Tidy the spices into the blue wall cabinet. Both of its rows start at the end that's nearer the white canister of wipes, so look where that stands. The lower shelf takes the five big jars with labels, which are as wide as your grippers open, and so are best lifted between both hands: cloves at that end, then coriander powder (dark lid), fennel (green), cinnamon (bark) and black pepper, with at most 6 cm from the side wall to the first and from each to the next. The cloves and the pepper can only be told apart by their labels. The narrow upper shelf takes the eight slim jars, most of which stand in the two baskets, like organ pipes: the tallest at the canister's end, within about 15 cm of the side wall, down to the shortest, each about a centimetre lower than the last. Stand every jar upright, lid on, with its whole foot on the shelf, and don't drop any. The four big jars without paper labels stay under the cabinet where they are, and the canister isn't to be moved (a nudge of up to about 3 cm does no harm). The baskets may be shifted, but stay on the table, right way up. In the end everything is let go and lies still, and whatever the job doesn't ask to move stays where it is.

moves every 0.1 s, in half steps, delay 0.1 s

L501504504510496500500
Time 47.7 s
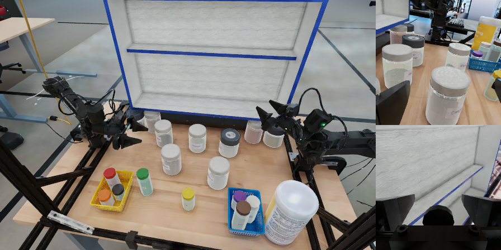C541 R573623420443479580420491441080 L455642399598514486488482402079

L501510508518492501500
L502510510525490502500
L502510510525492502500
L502514514515488506500
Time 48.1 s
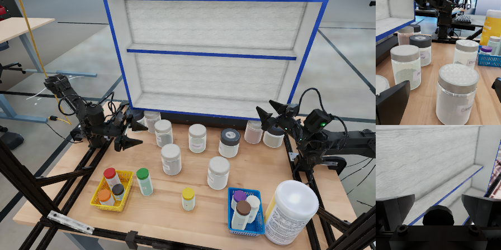C541 R573623420443479580420491441080 L455643401598516492493494400079

L503520518505484507500
L501520520499482508500
L501520518499482508500
L503518518499480508500
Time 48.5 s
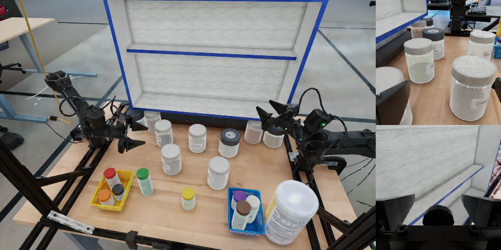C541 R573623420443479580420491441080 L455647404598521503503499400079

L503518518497482509500
L501520520497482509500
L501522520497482509500
L503520518497482509500
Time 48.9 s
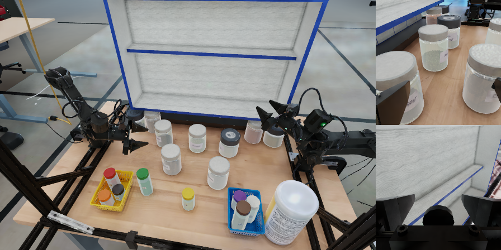C541 R573623420443479580420491441080 L456652408595528515516500401079

L503522518498482510500
L503520520497482509500
L503520520497482509500
L505520519497482509500
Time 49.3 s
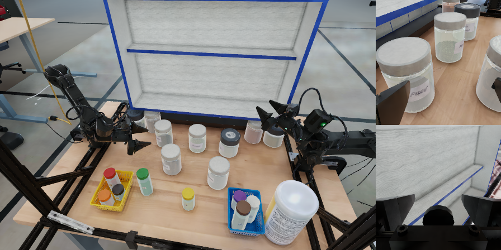C541 R573623420443479580420491441080 L456656412590534527528500404079

L507518519497482509500
L507518519497482509500
L507516521497482509500
L509516521495482507500
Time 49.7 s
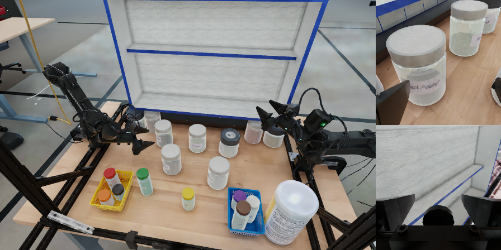C541 R573623420443479580420491441080 L457660416584540537540500409079

L509518521495482507500
L511516519495482507500
L511516520495482509500
L513514518495482509500
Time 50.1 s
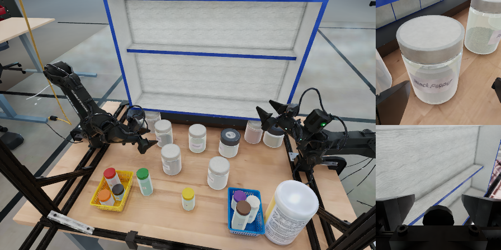C541 R573623420443479580420491441080 L459663420576545546552500415079

L513514518495482507500
L513514520495482507500
L515512520493482507500
L517510520495486505500
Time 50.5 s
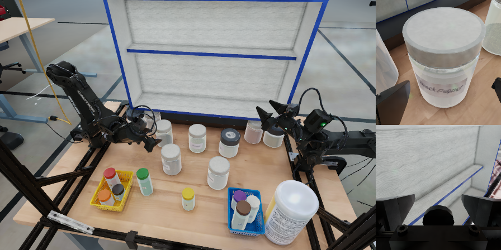C541 R573623420443479580420491441080 L461666424567551554562500422079

L517508518496488503500
L517508516
L514508514
L512506510
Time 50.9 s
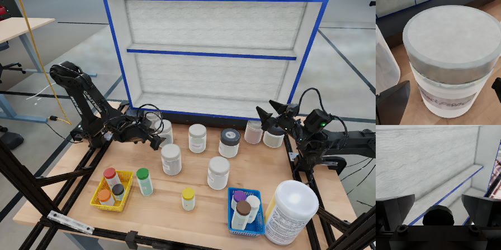C541 R573623420443479580420491441080 L464668428562553557568500427079

L507504509
L505504505
L505504505
L503502504500502500477
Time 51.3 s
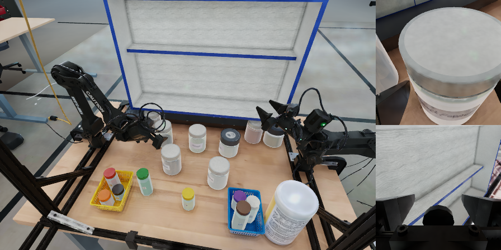C541 R573623420443479580420491441080 L466669429562553557568500427079

L500500502500500500477
L500500500500500502480
L500500500500500502480
L500500500500500500480
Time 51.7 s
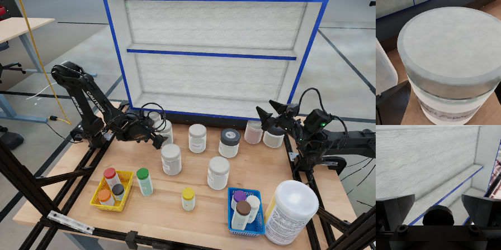C541 R573623420443479580420491441080 L466669429562554557568500426078

L500482498
L500464498
L500440500
L500424502
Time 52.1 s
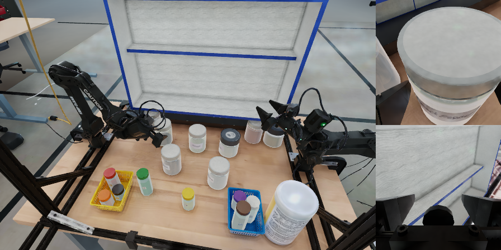C541 R573623420443479580420491441080 L466665429562554557567500426078

L498414502
L498410500
L498408500
L498410500
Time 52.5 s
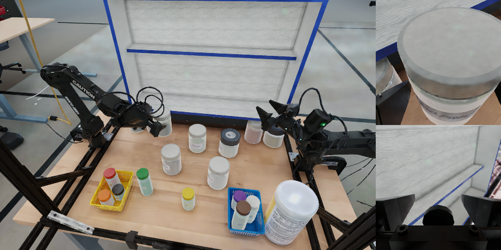C541 R573623420443479580420491441080 L466648429562554557567500426078

L498416502
L498420502
L498452500
L498482500
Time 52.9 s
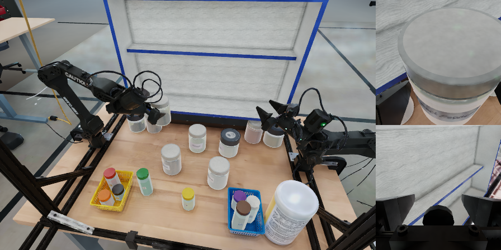C541 R573623420443479580420491441080 L466633429562554557567500426078

hold
hold
L499494516500494500490
L495478556500476500490
L487462597500458500490
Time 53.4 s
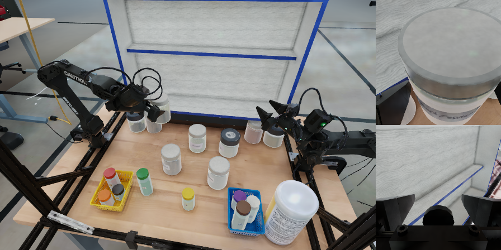C541 R573623420443479580420491441080 L466631431560554559570500428078

L474452619500448500490
L467456610500450498490
L473470575500466498490
L487486532500486500490
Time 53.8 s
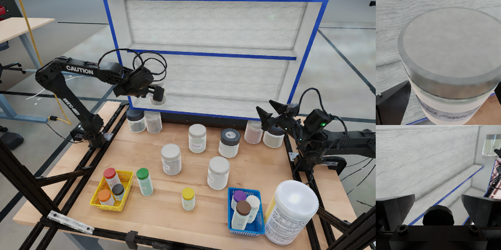C541 R573623420443479580420491441080 L461623452539554575589499454078

L497496507
hold
hold
hold
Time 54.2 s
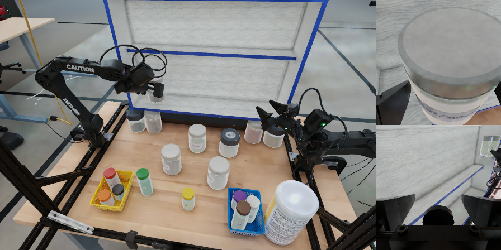C541 R573623420443479580420491441080 L460622455536553576591499458078

L501506508
L504512515
L505516519
L505516519
L503516520
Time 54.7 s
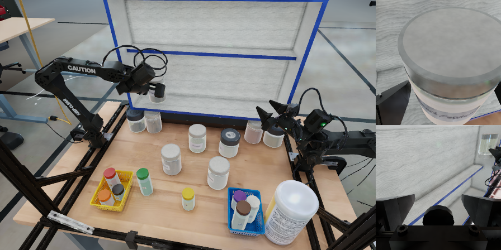C541 R573623420443479580420491441080 L461624457536554576591499457078

L503518520
L503518520
L503516520
L502518516
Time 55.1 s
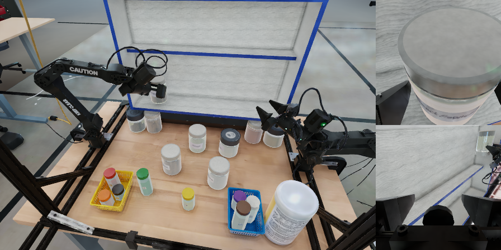C541 R573623420443479580420491441080 L462627461536554576591499458078

L504520514
L504520510
L501516508
L501514504
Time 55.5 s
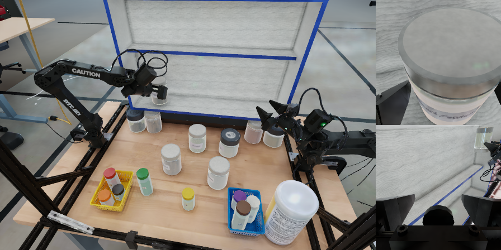C541 R573623420443479580420491441080 L462631464536554576591499458078

L500514502
L500510500
L500508500
L500504500502500500514
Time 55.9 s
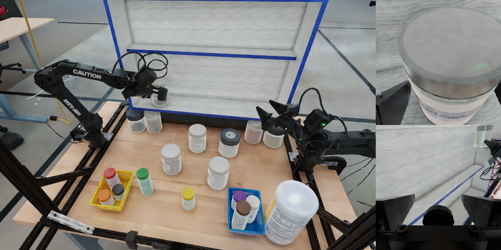C541 R573623420443479580420491441080 L462633464536554576591499458078

hold
hold
hold
hold
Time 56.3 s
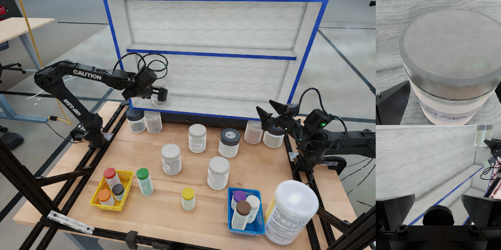C541 R573623420443479580420491441080 L462633464536553577591499458079

hold
L494494489
L488486478
L480472461
L474462451
L468452438498500500500
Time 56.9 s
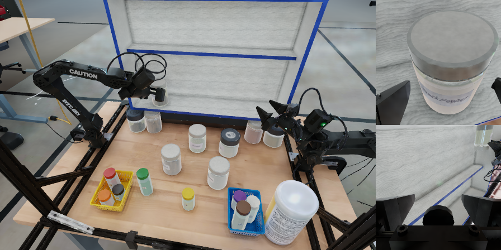C541 R573623420443479580420491441080 L459630459536553577590500457079

L465446431
L477466455
L492490485
hold
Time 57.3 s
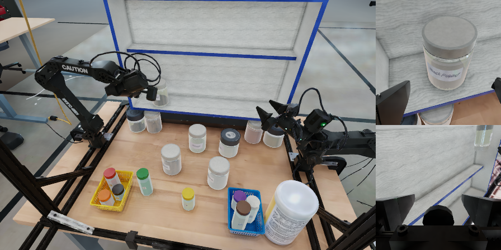C541 R573623420443479580420491441080 L454622448536553577591499458079

hold
hold
R496502499498498498500
R485510496495494495500
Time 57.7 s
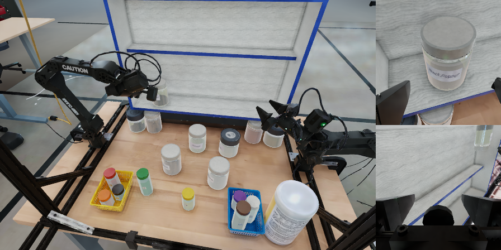C541 R573623420443479580420491441080 L454622448536553577590500457079

R472520490490490489500
R461528484484486486500
R452540479479484483500
R448552476474484478500
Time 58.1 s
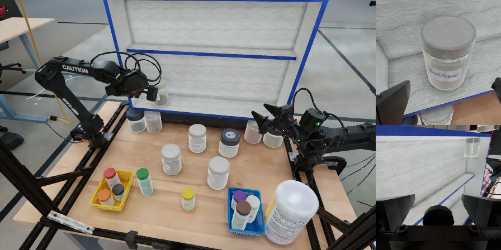C541 R567628418436491576424493435080 L454622448536553577590500457079

R449562472472486474500
R450570467471488470500
R456574466469492470500
R464576467471496470500
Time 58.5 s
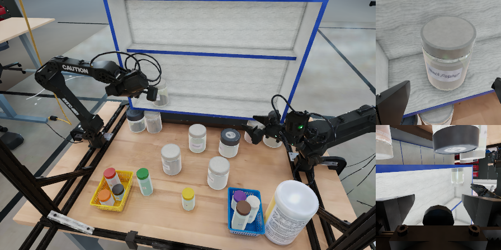C541 R557640412430518569429493430080 L454622448536553577590500457079

R475578468473498470500
R483576470477502471500
R490566473482504476500
R497556478487506480500
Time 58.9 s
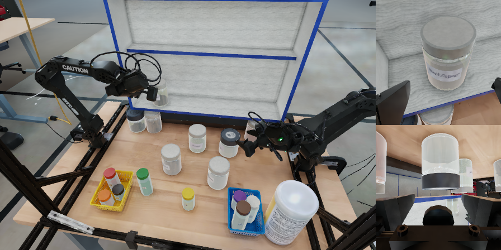C541 R553657406437544564428497431080 L454622448536553577590500457079

R499540484490504485500
R499524492494502489500
R500510498
hold
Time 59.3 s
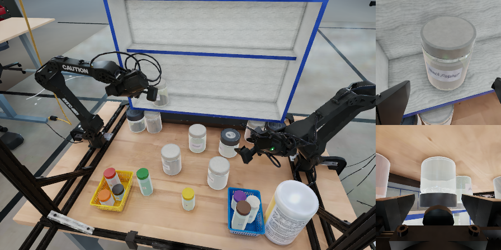C541 R553664403444554563426500433080 L454622448536553577590500457079

hold
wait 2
R496510503
R495520507
R492524511
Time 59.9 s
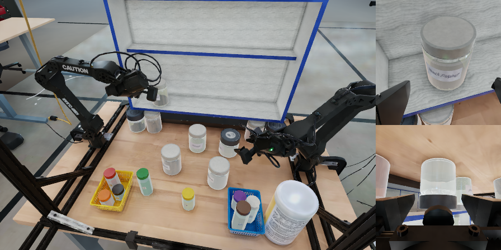C541 R553665403444554563425500433080 L454622448536553577590500457079

R490522514
R488518516
R487514518
R485512519
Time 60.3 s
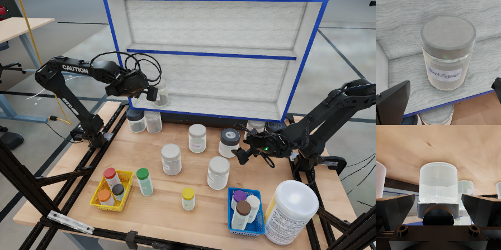C541 R551669406444554563425500433080 L454622448536553577590500457079

R485510521
R487506518
R488506514
R490502512
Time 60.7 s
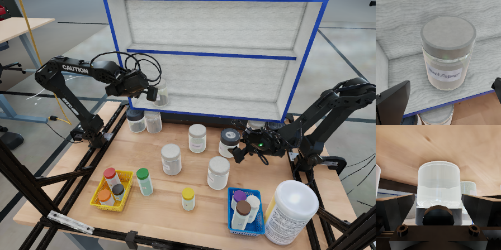C541 R548671410444554563425500433080 L454622448536553577590500457079

R491502509
R493502507
R495502505
R496500503500500500480
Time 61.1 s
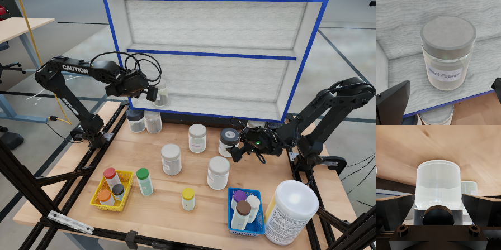C541 R546671411444554562425500433080 L454622448536553577590500457079

R498500500500500500480
R500500500502500500481
hold
hold
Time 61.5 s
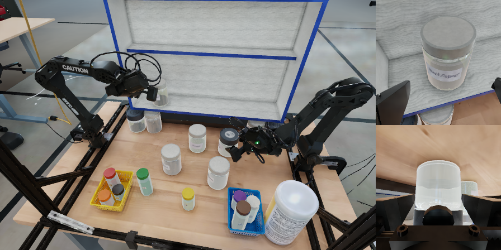C541 R546671412444554563425500433080 L454622448536553577590500457079

R500490500
R502484500
R502472500
R500464498
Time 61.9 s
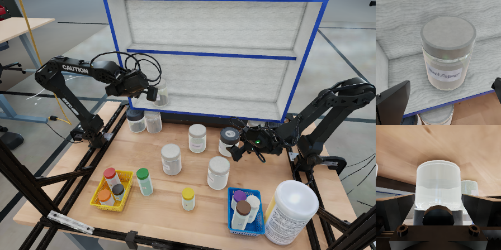C541 R546670411444555563426501433080 L454622448536553577590500457079

R500454498
R502448498
R502440498
R504438497
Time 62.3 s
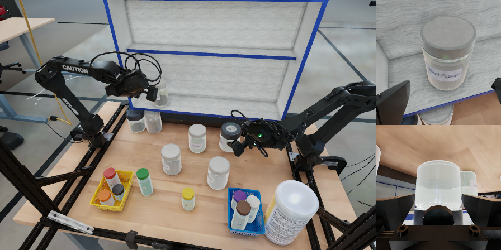C541 R547661411444555562426501433080 L454622448536553577590500457079

R502436498
R502436500
R500436500
R500436500
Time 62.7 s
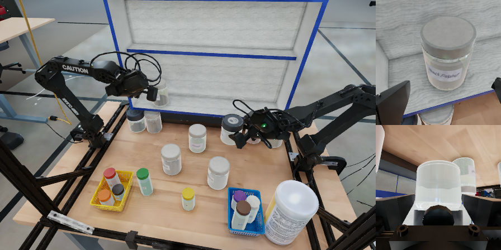C541 R547649410444555562426501433080 L454622448536553577590500457079

R500440500
R500442502
R500452500
R500460500
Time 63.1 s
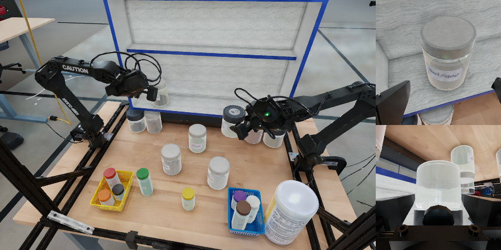C541 R547638410444555562426501433080 L454622448536553577590500457079

R500476500
R500492502
hold
hold
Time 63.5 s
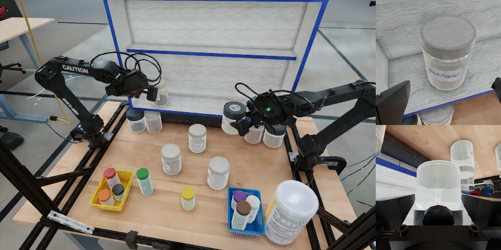C541 R547634410444555562426500433080 L454622448536553577590500457079

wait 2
R500492514500506502490
R504478552500520502490
R511460593500532502490
R520450616500540502490
R530454613500538500490
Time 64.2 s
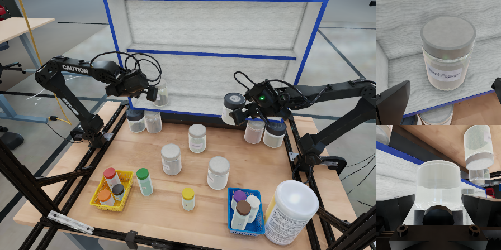C541 R548629423454554571416499446080 L454622448536553577590500457079

R527470581500526500490
R512486535500510500490
R501498506
hold
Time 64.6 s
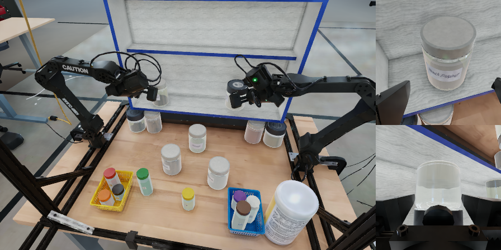C541 R552624436465554577409500459080 L454622448536553577590500457079

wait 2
R501504508
R502512516
R503518522
R503518520
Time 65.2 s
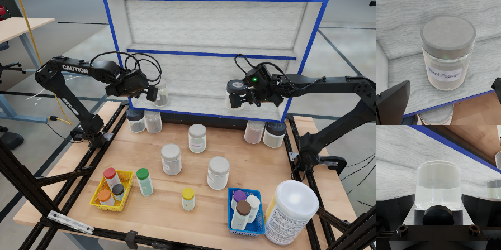C541 R552626438465554577409499459080 L454622448536553577590500457079

R503516520
R505518519
R503518520
R503516518
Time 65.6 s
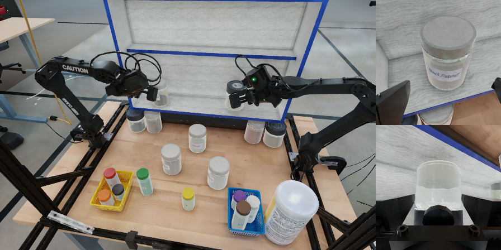C541 R553629442465554576409499459080 L454622448536553577590500457079

R501518516502500500490
R502520516
R502520510
R501514506
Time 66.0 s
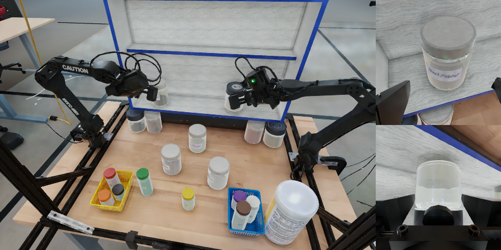C541 R553633445465554577409500459080 L454622448536553577590500457079

R501512504
R498512502
R498510500
R500510500
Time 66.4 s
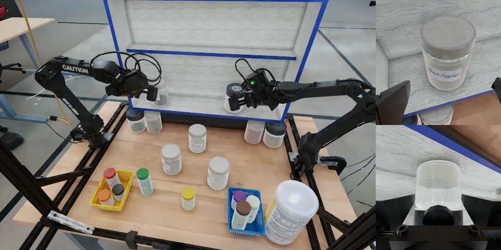C541 R553635446465554577409500459080 L454622448536553577590500457079

R500504502500500500514
hold
hold
hold
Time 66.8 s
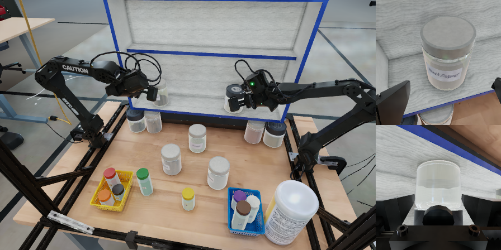C541 R553636446465554577409500459080 L454622448536553577590500457079

hold
R501510496
R501516494
R504506489
R506492489
R510478484
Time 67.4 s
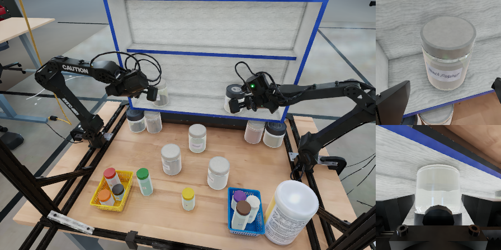C541 R554637445465553577409500458080 L454622448536553577590500457079

R509472480
R515456469
R518442461
R524430450
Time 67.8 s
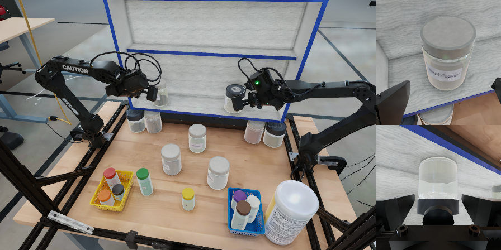C541 R556630440465553577409500458080 L454622448536553577590500457079

R529426443
R531426438498500500500
R531428438
R520458462
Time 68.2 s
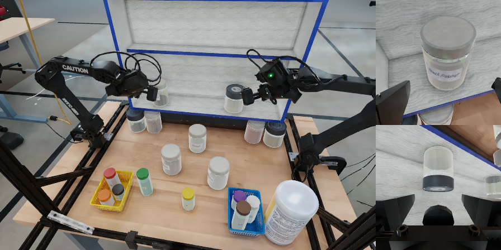C541 R561614429465553577409500458080 L454622448536553577590500457079

R508486489
hold
hold
hold
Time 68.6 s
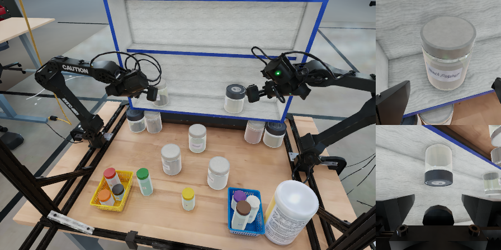C541 R563611426465553577409499459080 L454622448536553577590500457079

R484514490497494496500
R443544458493472493500
R401586412488446488500
R382622365485426484500
R394642328485414480500
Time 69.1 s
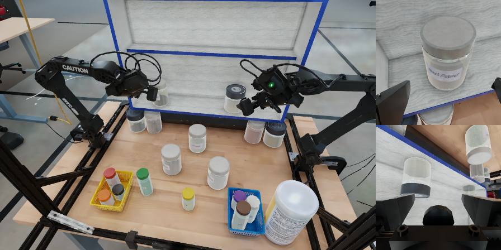C541 R550622414451560563422501438080 L454622448536553577590500457079

R427646309484412478500
R465636315487416480500
R496608349491434483500
R508568408494458491500
